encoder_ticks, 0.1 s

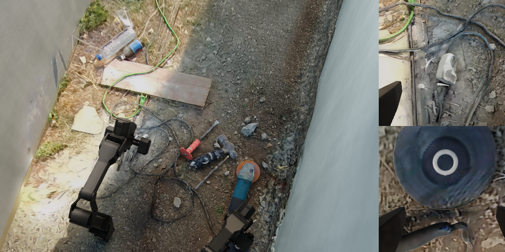R joints -16 79 46 -57 6 94, 192 -282 62, -4 -9 -99, -94 34 1, 72. L joints 6 82 72 -44 1 1, 372 246 202, 57 4 -82, 8 -100 0, 85. Camera -123 -238 1764, 37 17 -91, 42 -91 0
1863,2952,2567,1397,2115,3119,72,2116,2982,2865,1542,2061,2065,85

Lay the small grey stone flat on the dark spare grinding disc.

1871,2964,2561,1417,2123,3154,78,2116,2982,2865,1542,2061,2065,86
